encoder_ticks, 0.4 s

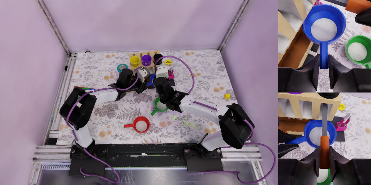R joints 47 83 50 4 39 9, 347 -91 185, 93 5 -37, 12 -98 17, 18. L joints -34 102 56 20 23 11, 367 -13 121, 47 -79 -41, -86 -51 0, 16. Camera -180 15 967, 50 2 -86, 0 -100 -2
2580,2992,2623,2089,2497,2151,18,1658,3212,2680,2270,2308,2174,16

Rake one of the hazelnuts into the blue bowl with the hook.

2612,2884,2516,2089,2503,2149,0,1658,3212,2680,2270,2308,2174,0
